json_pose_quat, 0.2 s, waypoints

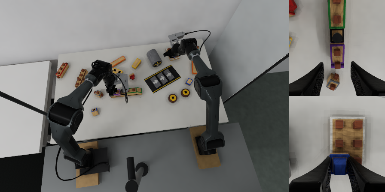R 561 -232 37, 29 3 -96, 21 -98 3, 31. L 338 148 98, 0 0 -100, -100 -2 0, 49. Camera -46 -5 908, 37 -2 -93, -9 -100 -2
{"right": {"position": [0.561, -0.232, 0.037], "rotation": [0.000, 0.983, 0.109, 0.147], "gripper": 0.031}, "left": {"position": [0.338, 0.148, 0.098], "rotation": [0.000, 0.715, -0.699, 0.000], "gripper": 0.049}}

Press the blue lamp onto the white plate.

{"right": {"position": [0.544, -0.232, 0.007], "rotation": [-0.010, 0.988, 0.113, 0.102], "gripper": 0.000}, "left": {"position": [0.338, 0.147, 0.098], "rotation": [-0.001, 0.714, -0.700, -0.004]}}
